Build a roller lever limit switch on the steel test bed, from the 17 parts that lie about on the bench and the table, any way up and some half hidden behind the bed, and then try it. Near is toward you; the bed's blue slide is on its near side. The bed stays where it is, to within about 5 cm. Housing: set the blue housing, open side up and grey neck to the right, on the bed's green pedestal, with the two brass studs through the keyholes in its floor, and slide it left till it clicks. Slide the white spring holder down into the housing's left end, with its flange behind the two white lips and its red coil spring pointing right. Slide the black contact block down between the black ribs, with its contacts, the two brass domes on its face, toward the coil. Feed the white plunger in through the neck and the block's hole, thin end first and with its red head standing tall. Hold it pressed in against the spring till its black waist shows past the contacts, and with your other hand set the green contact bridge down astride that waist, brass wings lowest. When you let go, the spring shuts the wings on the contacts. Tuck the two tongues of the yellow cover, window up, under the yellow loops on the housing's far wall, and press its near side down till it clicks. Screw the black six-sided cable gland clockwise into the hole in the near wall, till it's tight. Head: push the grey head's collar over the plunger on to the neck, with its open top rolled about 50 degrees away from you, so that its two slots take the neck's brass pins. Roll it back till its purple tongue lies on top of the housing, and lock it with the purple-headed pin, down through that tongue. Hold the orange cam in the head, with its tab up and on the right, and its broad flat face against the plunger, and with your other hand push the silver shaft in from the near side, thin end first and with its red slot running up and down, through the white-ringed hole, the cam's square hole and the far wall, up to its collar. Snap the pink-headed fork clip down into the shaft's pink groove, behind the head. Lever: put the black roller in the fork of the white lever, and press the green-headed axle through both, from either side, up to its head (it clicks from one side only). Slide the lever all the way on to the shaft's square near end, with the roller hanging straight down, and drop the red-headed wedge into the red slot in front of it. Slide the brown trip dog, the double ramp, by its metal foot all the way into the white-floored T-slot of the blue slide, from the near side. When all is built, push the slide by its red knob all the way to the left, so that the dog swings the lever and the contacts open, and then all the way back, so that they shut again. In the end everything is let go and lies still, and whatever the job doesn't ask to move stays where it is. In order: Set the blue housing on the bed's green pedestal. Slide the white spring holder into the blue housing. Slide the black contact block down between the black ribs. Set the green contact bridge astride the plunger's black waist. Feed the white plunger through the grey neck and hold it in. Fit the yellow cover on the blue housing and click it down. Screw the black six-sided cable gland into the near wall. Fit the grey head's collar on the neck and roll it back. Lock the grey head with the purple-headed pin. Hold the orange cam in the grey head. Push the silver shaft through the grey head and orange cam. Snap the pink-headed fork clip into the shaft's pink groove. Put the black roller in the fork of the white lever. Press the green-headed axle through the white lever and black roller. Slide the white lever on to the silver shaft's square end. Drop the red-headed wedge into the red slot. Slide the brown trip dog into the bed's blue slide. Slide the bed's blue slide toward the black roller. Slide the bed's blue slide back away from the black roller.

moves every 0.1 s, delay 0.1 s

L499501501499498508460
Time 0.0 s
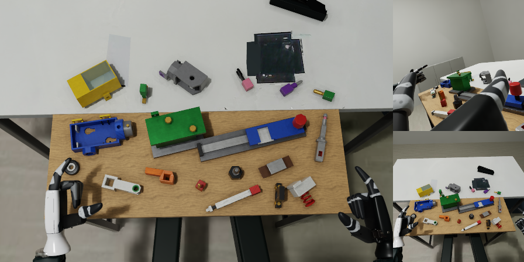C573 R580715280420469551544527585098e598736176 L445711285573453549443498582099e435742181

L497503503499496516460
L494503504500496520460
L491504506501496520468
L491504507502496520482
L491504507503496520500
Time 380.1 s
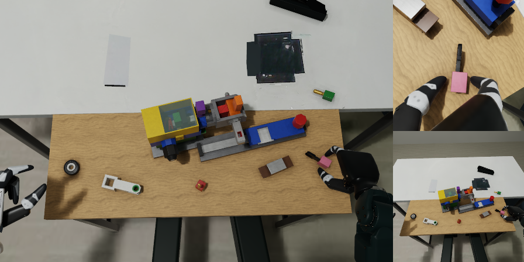C573 R582753304457586528547494588032e595740213 L425698285584501554456445570036e382696185

R500501501501500500464
R500501500500500500487e495502500
R501500500500500501487
R500501500500501501487
hold
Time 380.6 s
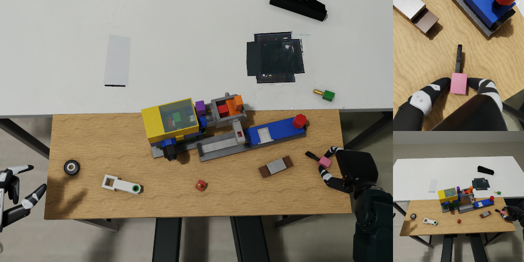C573 R582754304457586529546493588018e594740213 L425698285584501554456445570036e382696185

hold
hold
hold
R500489500
R500478500
R501475502501494500490
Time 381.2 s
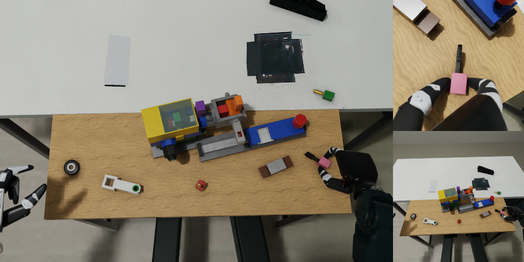C573 R581753303456586527547496588018e594740214 L425698285584501554456445570036e382696185

R504477505502489499490
R506486504501485498490
R507493505501484498490
R509496506501483498490e533479508
R509497506501483499490e533478509
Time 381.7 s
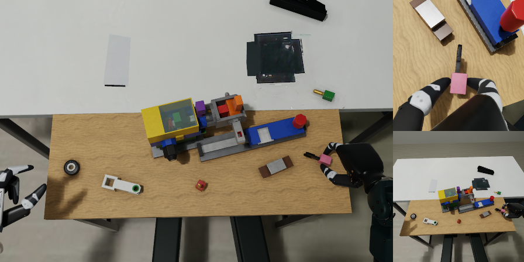C573 R580747304450585517525496597018e603735219 L425698285584501554456445570036e382696185

R512497506501483497490
R512496507501483497490
R508496507501483499490
R508496508502483499490
R507500507502486499490e522474516
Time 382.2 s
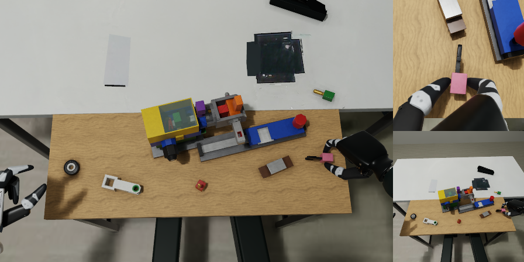C573 R581748305447585500494496600018e613726224 L425698285584501554456445570036e382696185

R506502506501489499490e521475513
R510500505501494498490
R509498506
R503500503e511489501
R501504501e512488499
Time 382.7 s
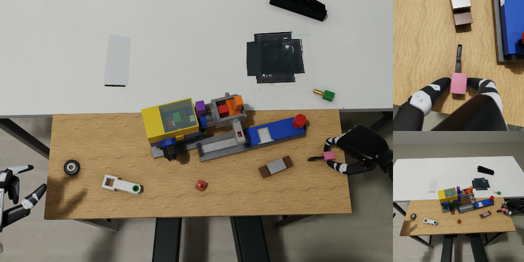C573 R583750306448585494481495598018e619720229 L425698285584501554456445570036e382696185

R505504501
R506502503
R502501502
Re506493500
Re506493500
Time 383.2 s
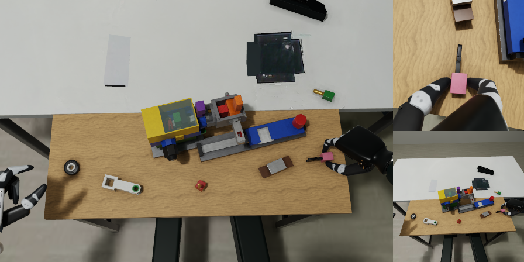C573 R582753306448585494480495598018e621717228 L425698285584501554456445570036e382696185

R503496501
R503495502
R502497502
R500498501
hold
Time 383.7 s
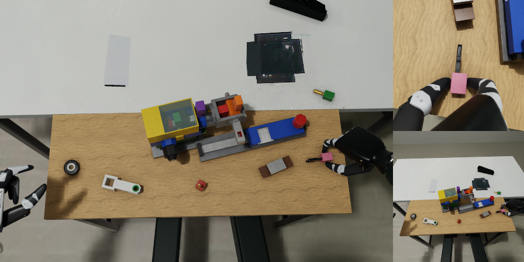C573 R582753306448585494480495598018e623716229 L425698285584501554456445570036e382696185

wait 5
R500502500499500500490
R500504500498500500490
R500505500497500500490
R499506500497500500490e506490505
R499504500e506490504
R504501500
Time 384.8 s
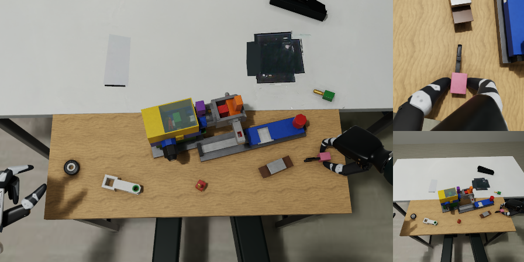C573 R581753307447584492480497598018e623714230 L425698285584501554456445570036e382696185

R505501500
R502502499
R501502499
R501502499
R501502499
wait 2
R500500499499500500524
R500500500500500500524
R500500500500500500516
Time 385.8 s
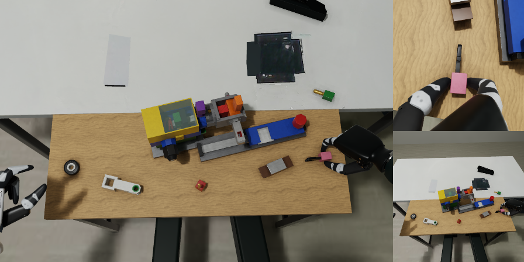C573 R582753307448585492480497598023e624713230 L425698285584501554456445570036e382696185

R500500500500500500505
hold
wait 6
R505491501
R511482501500500498500
R509484501502500490500
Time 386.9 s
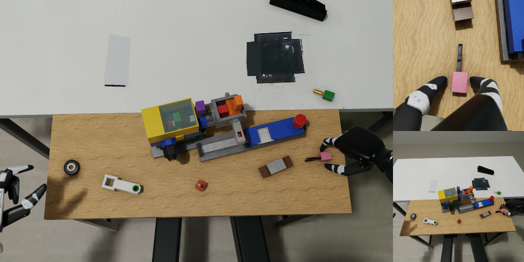C573 R583753306448585491480498598030e625712230 L425698285584501554456445570036e382696185

R504486502505500483500e513482501
R497490500506499480500e510484503
R496490499506498480500
R495488500506498481500
R492490499505498481500
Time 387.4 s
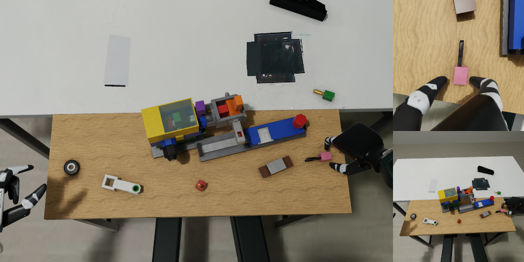C573 R584749306475597496480498598030e628707231 L425698285584501554456445570036e382696185

R490491499505499481505
R488491500506499482505
R486491501506498483500
R486492500505497483500
R486492501506498483500
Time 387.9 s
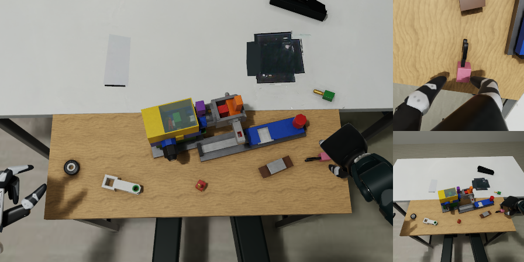C573 R583747305507600502480499598032e627706236 L425698285584501554456445570036e382696185

R486492502506498483500
R485494501505498483500e483497525
R486495502505498483500e486482533
R490496505505498488500
R496492511506499494500
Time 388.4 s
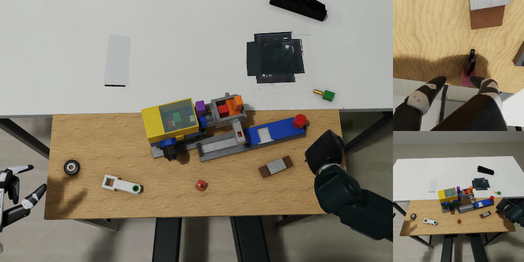C573 R580748302540591507478502597032e620704246 L425698285584501554456445570036e382696185

R501494511505500495500
R503499505502500496500
R502495506
R501494505
R500497502
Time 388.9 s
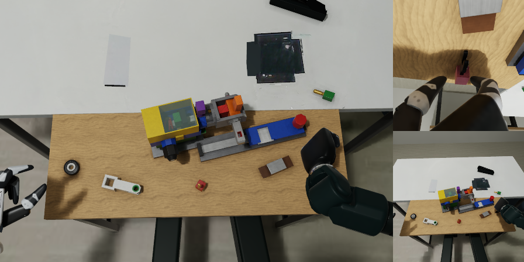C573 R579748305547587512476500597032e619698253 L425698285584501554456445570036e382696185

R500498501
hold
hold
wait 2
R503506500
R506510501
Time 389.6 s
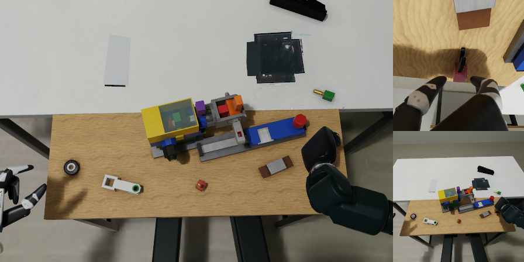C573 R579747305547587513476499597032e619698253 L425698285584501554456445570036e382696185

R507511501
R507511499e500517488
R505510499e499519487
R503514496
R500515494497500500500
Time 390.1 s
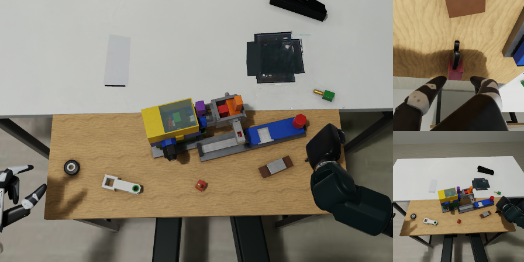C573 R582748308547587515477496597032e620701250 L425698285584501554456445570036e382696185

R500509498
R501507500e498511493
R501506500e498512492
R500509497
R498508496498499500464
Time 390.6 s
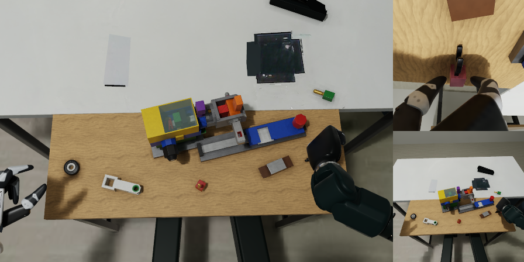C573 R584752307548587513478498597032e619705247 L425698285584501554456445570036e382696185

R498504499499499500464
R498502500500499501487
R498502500500499501487
R498502499499499500487
R499502499
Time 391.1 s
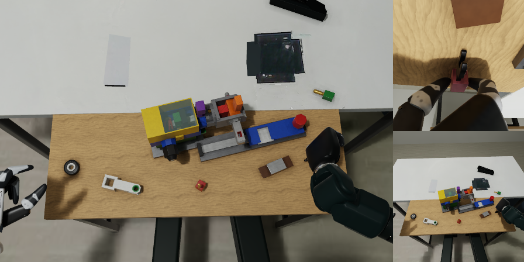C573 R583753307547587513477498597019e619706247 L425698285584501554456445570036e382696185

hold
hold
hold
R499492499501499501490 L515498501502499503500
R499482499501498502490 L530496502505497506500
R500479500502498501490 L536493501507498505500
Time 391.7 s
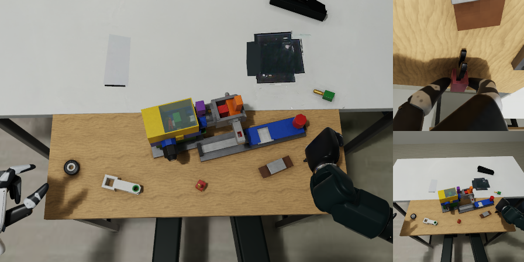C573 R582753306546588513476499597019e620705247 L428699285583504556456442569036e383697185

R503477502501498504490 L536491502507499504500
R501477502499497507490 L537491503506499504500
R502475503499497508490 L541490503506499504500
R504483503500499505490 L528493501504500501500
R502485503499499506490 L528492502504500501500
